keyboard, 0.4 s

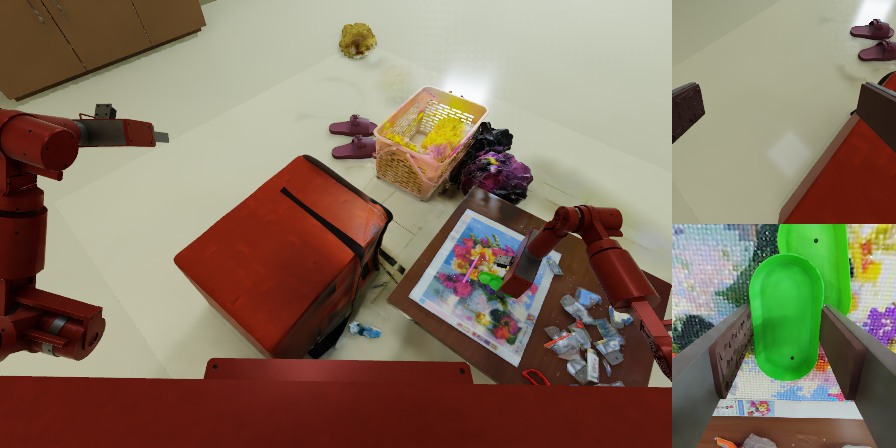R 446 805 373, 1 100 0, 59 0 81, 38. L -415 434 540, -1 66 75, 100 0 1, 94. Base. Camera 841, -1 81 59, 100 1 0

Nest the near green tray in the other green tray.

R> a3 r1 w11 q4 x11
